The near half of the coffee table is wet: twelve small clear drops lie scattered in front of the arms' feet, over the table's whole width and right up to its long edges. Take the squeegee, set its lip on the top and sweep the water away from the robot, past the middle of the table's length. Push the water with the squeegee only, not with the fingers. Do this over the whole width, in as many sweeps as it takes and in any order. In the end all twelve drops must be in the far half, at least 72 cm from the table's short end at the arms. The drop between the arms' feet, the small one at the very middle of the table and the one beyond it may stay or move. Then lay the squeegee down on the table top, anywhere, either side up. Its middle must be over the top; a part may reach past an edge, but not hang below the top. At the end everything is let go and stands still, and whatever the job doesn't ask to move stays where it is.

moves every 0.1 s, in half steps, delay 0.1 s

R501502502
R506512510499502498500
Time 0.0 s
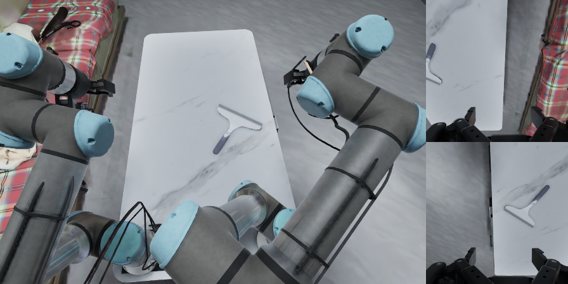C558 R568637387497587549400499495088 L412635376497586551400501493087

R511524522496504498500
R516544539493506498500
R520562557492510497500
R521582572490512495500
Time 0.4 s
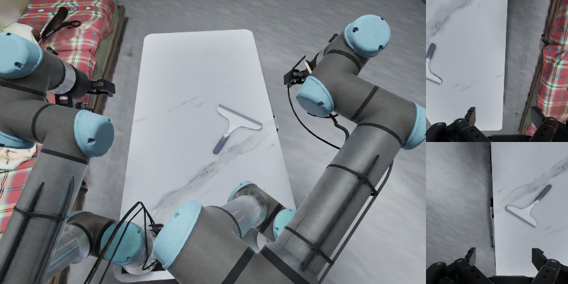C558 R569639389498588548400500497088 L412635376497586551400501493087

R518602588489516494500
R510622603491518492500
R498640613491520489500
R482656619494524487500
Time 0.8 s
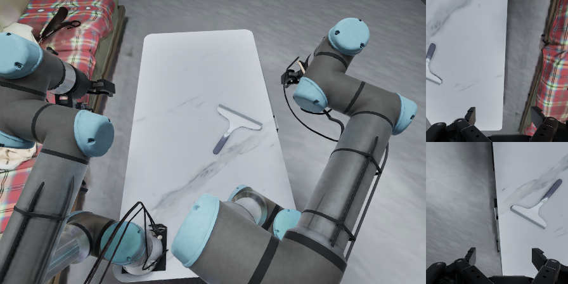C558 R572651399503590544400502503088 L412635376497586551400501493087

R463670622497526487500
R442680619500528484500
R420688612505528485500
R400692598510530484500
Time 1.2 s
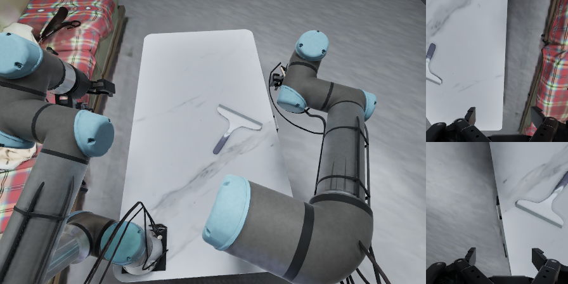C558 R568670413512590542401508513088 L412635376497586551400501493087

R382694581515530484500
R367690560521530484500
R357686537525530486500
R350676514529530488500
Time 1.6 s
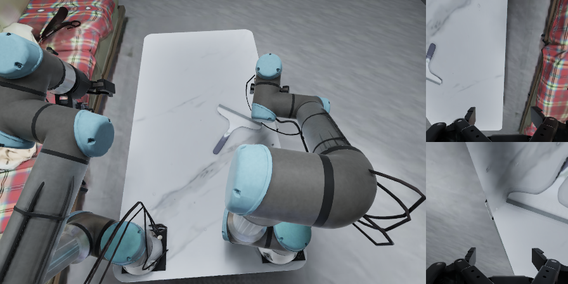C558 R556693424524587544404513526088 L412635376497586551400501493087

R350664490532528491500
R355650470534526494500
R363634452536524495500
R374618437536522498500
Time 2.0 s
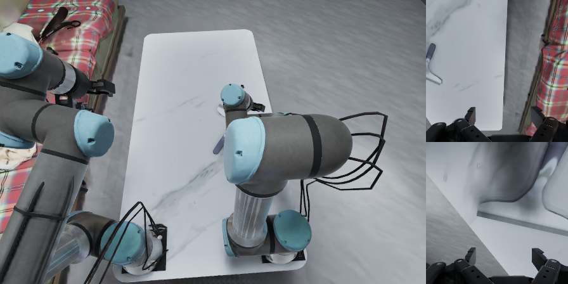C558 R538713425533579551409513539088 L412635376497586551400501493087

R389602430537518500500
R405586424534516502500
R420572426532514504500
R435556432527510503500
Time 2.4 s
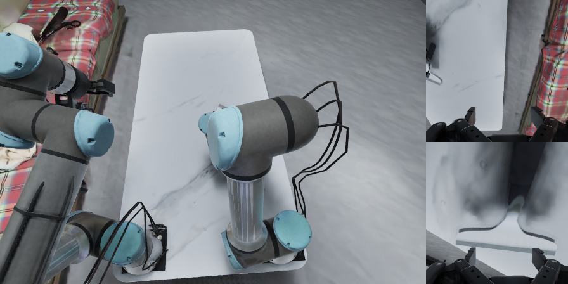C558 R524726418538571559412507548088 L412635376497586551400501493087

R450542443522508504500
R466530458515506502500
R478518472510504502500
R488512484506502500500
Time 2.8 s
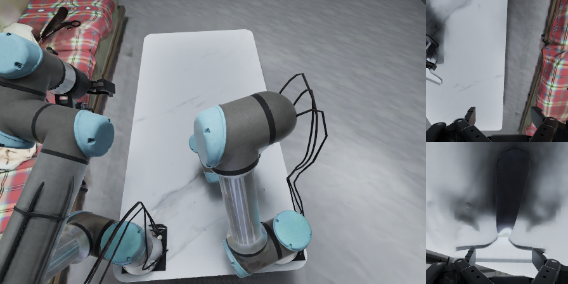C558 R517731411540565564414501551088 L412635376497586551400501493087

R495506491
R498504494
R499502496
R499502498
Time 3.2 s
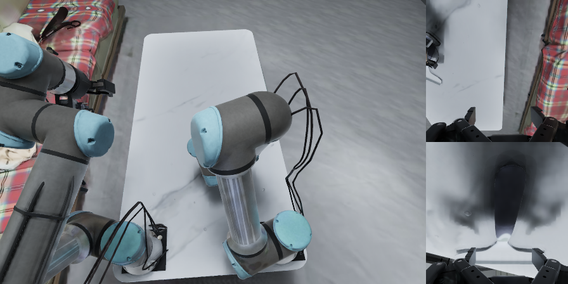C558 R516732409540564565415500552088 L412635376497586551400501493087

hold
hold
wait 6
R500502500500500500474
R500504500500500500474
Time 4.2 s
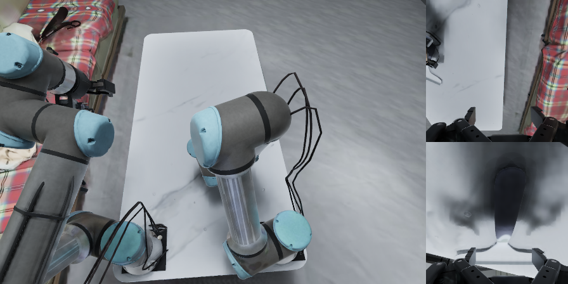C558 R516733409540564565415500552088 L412635376497586551400501493087

R500506500500500500474
R500508500
R500508500500500500489
R500508500500500500484
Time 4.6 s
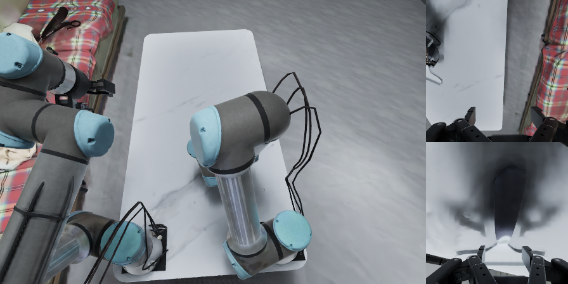C558 R516733409540564565415500552061 L412635376497586551400501493087

R500508500500500500484
R498508501500500500484
R498508501
R498508501
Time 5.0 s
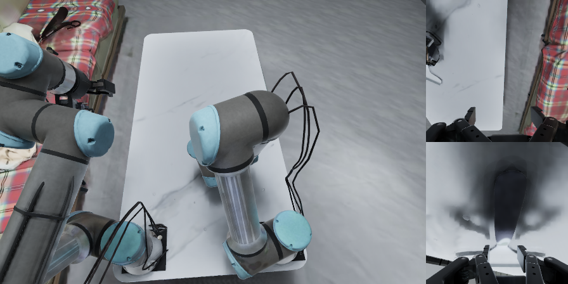C558 R516734409540564565415500552046 L412635376497586551400501493087

R498508501
R499508498
R499508498
R499508498
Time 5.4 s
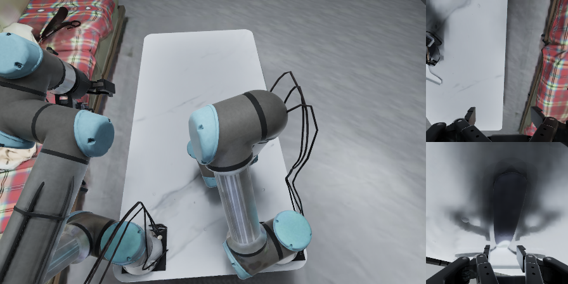C558 R516735409540564565415500552046 L412635376497586551400501493087

R499508498
R500508500
R500508500
R500506500
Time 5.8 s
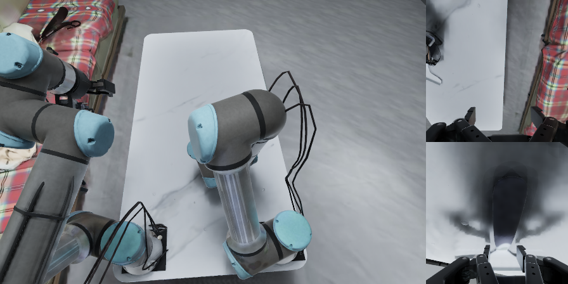C558 R516736409540564565415500552046 L412635376497586551400501493087

R500508500
R500508500
R500506500
R500506500
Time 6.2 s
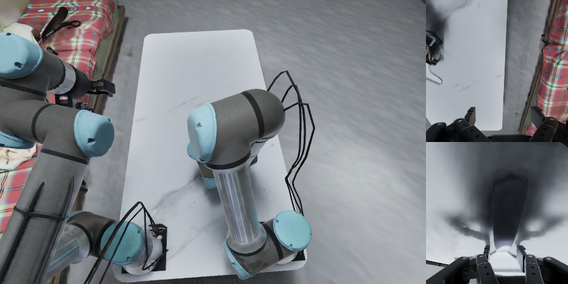C558 R516737409540564565415500552046 L412635376497586551400501493087

R500506500
R500506500
R500508500
R500508500
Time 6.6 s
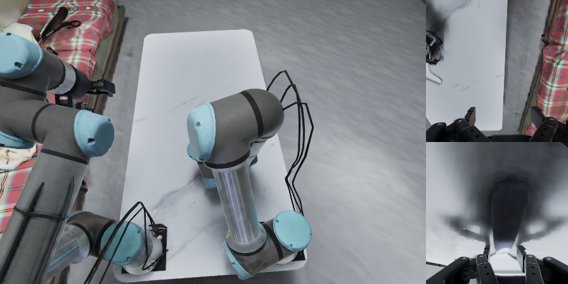C558 R516738409540564565415500552046 L412635376497586551400501493087

R500508500
R500506500
R500506500
R500506500
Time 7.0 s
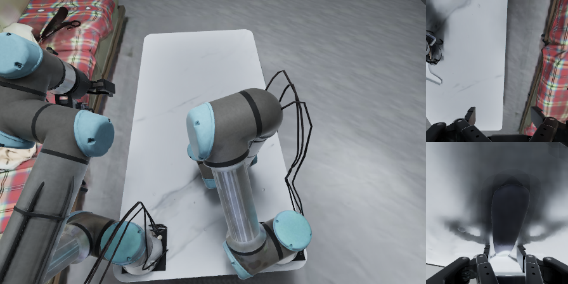C558 R516739409540564565415500552046 L412635376497586551400501493087

R500506500
R499508498
R500500500
hold
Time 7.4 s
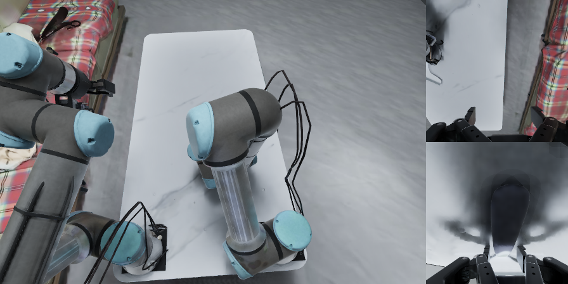C558 R516739409540564566415500552046 L412635376497586551400501493087

R500498500
R499496498
R500494497
R502492499
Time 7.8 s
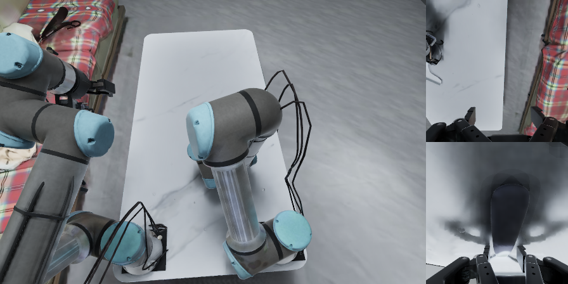C558 R516739409540564565415500552046 L412635376497586551400501493087

R502492499
R502494499500500500460
R502496499500500500460
R500498500500500500460
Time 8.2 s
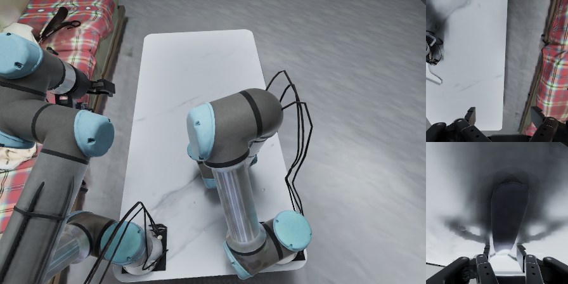C558 R516738409540564565415500552046 L412635376497586551400501493087

hold
R500498500500500500470
R500498500500500500475
R500500500503500500475
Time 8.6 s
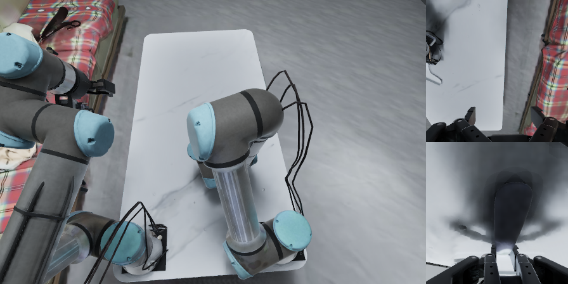C558 R516738409540564565415500552026 L412635376497586551400501493087

R500500500500500500475
hold
hold
hold
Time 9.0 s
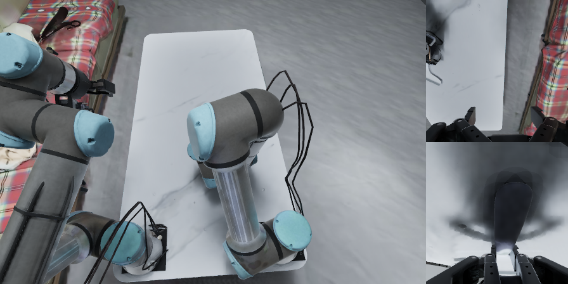C558 R516738409540564566415500552026 L412635376497586551400501493087

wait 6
R500452500498498501490 L500474500494500500500
R500406500494494502490 L500446500489500499500
R486364483484486506490 L500420500483500499500
R473340463474478510490 L499404498480500499500
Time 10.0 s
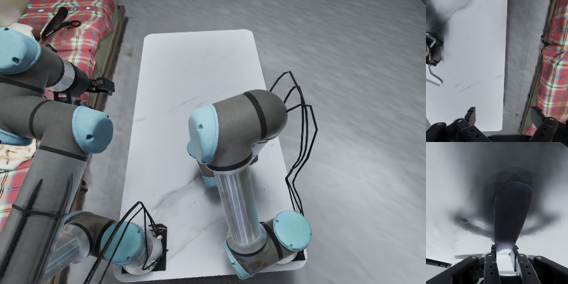C558 R516734409539565565414501551026 L412632376497587549400501493087

R460328445465472512490 L499396498479500500500
R467366449469476511490 L499418498483500499500
R461364443468474512490 L500416497483500499500
R459360438465474512490 L500414497483500499500
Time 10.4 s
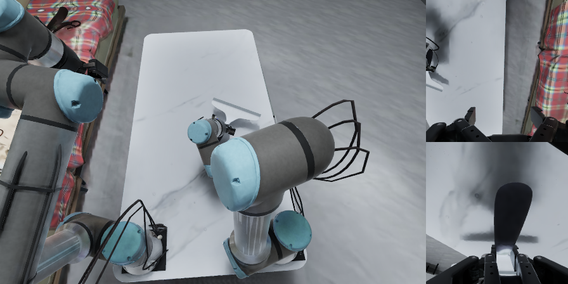C558 R512715405530574560409503542026 L412621376497591542400500493087

R452346433461472513490 L500404497480500499500
R463376445468478509490 L499424498485500498500
R459368440467478510490 L499418498483500499500
R459360438464478510490 L499416498483500499500
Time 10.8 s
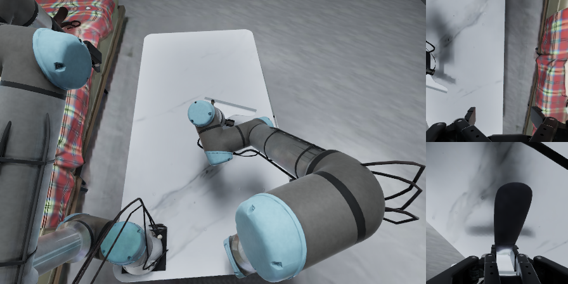C558 R507699398521584551405504532026 L412611375498593535400500493087

R467388449471482509490 L499432498486500499500
R476418463480486507490 L500450500490500501500
R487450476488492505490 L500472500
R494474487494496502490 L500486500
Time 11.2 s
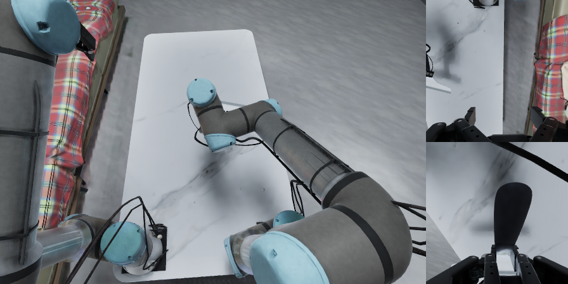C558 R502686392514590541403504524026 L412603375498595530400500493087

R498486494 L500494500
R500492497
R500494500
hold
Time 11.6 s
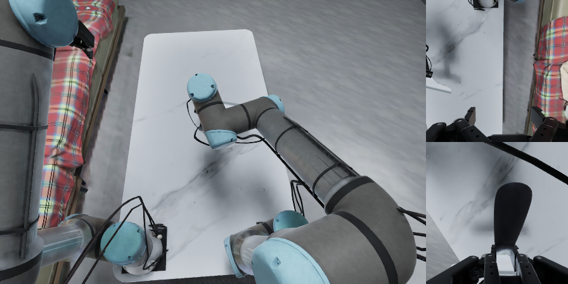C558 R502684391513591539403504523026 L412601375498596529400500493087

hold
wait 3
R478512490494496502490
R419540456478488508490
R340576398453476517490
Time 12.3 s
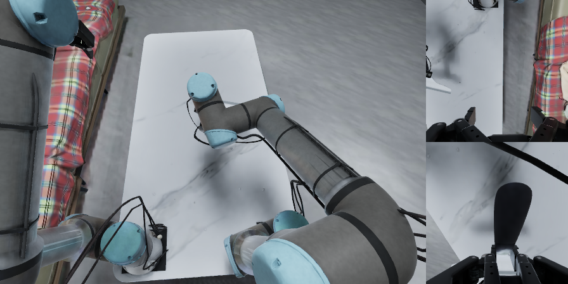C558 R501684391512591539403503522026 L412601375498596529400500493087

R260606319426464525490
R290592335435468520490
R343568366449476515490
R325570311437476513490
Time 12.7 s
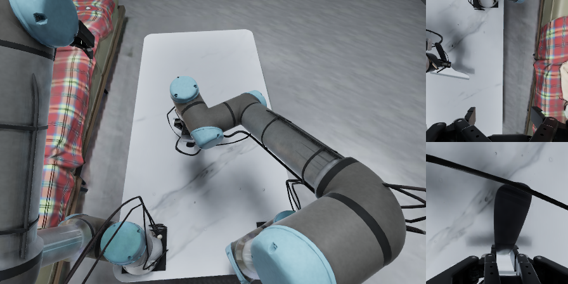C558 R479694376501598519401499510026 L412601375498596529400500493087

R370552351450482509490
R329562264427478508490
R369546307440482504490
R349544239423482500490
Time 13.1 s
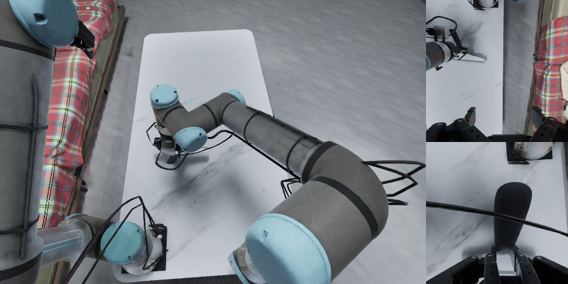C558 R461701356496600495400496502026 L412601375498596529400500493087

R391530295442486497490
R385526252431486491490
R419516313448490492490
R425512298445492489490
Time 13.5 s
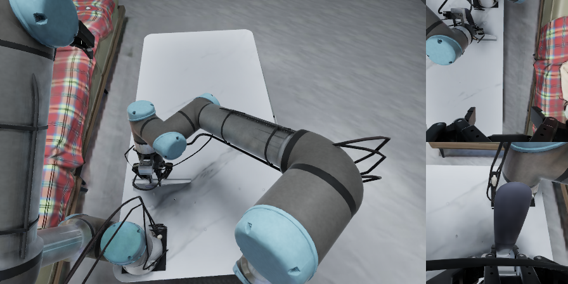C558 R445705329497595468400496496026 L412601375498596529400500493087

R442506330455494488490
R459502374467496489490
R475500416478498493490
R486500454488498495490
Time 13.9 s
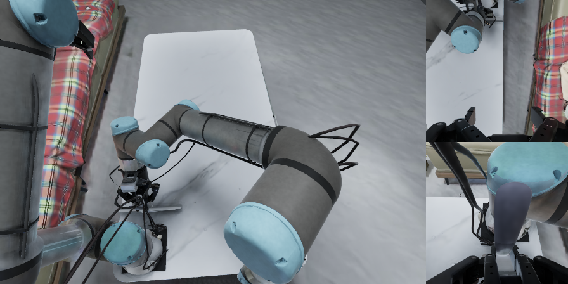C558 R438706309502587451400499494026 L412601375498596529400500493087

R495500476493500498490
R498500489
R499500493
R499500496
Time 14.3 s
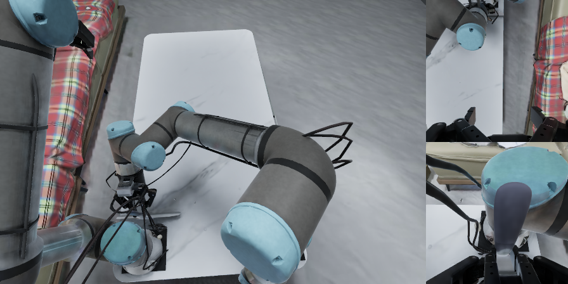C558 R437706305503585448400500494026 L412601375498596529400500493087

hold
hold
hold
hold
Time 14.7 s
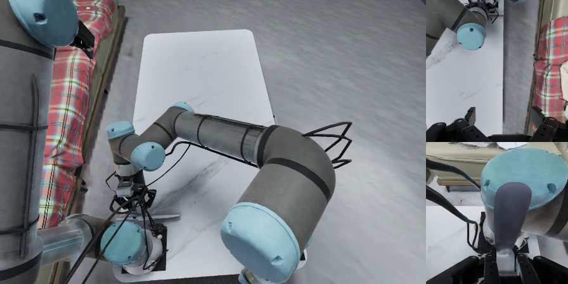C558 R436706304503585447400500494026 L412601375498596529400500493087

hold
R501502502
R501504502
R501506502
R501508502
R501508502
R501510502
R500510500
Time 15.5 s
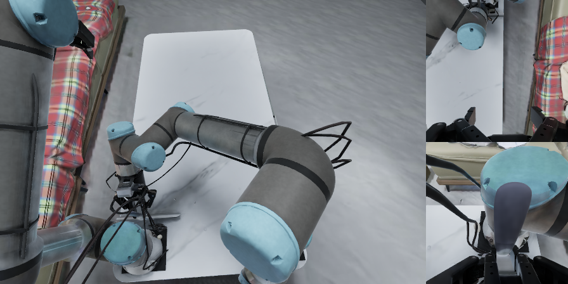C558 R436707305503585447400500494026 L412601375498596529400500493087

R500508500
R502508499
R502508499
R502510499
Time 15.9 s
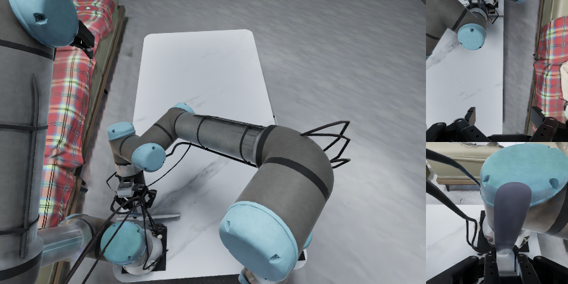C558 R436708305503585447400500494026 L412601375498596529400500493087

R502508499
R502508499
R502508499
R502510499
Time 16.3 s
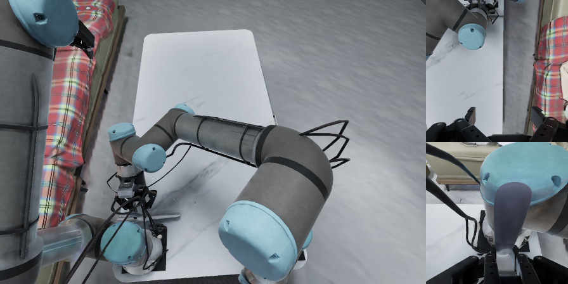C558 R436709305503585447400500494026 L412601375498596529400500493087

R500508500
R500510500
R500510500
R502510499
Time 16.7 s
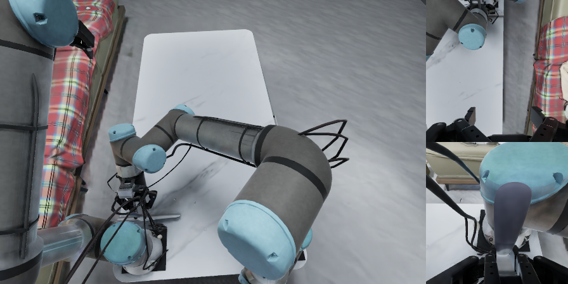C558 R436710305503585447400500494026 L412601375498596529400500493087

R502508499
R502508499
R502508499
R502508499
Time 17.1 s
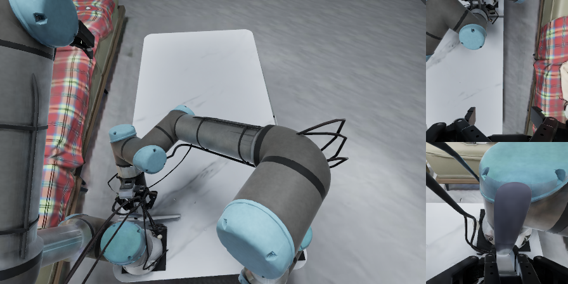C558 R436711305503585447400500494026 L412601375498596529400500493087

R502508499
R500500500
hold
R500498500
R502496499
R502496499
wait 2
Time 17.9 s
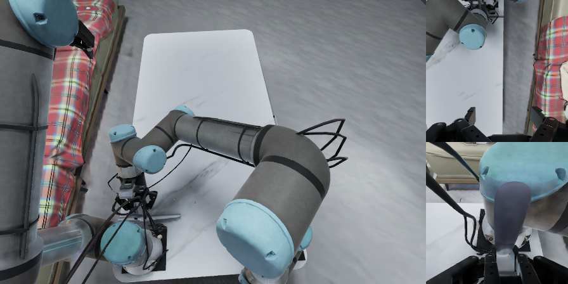C558 R436711305503585447400500494026 L412601375498596529400500493087

R501502504506500500490
R501508507510500499490
R500510516517500501490
R500514521523500502490
R499518530528500502490
R499520535534500502490
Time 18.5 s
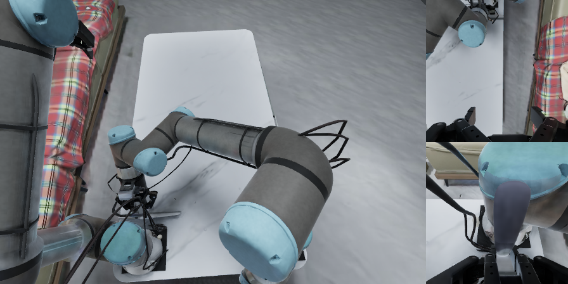C558 R436711306503588452400500494026 L412601375498596529400500493087

R497518540528500502490
R498514544521500503490
R497510545514500501490
R497506548508500501490
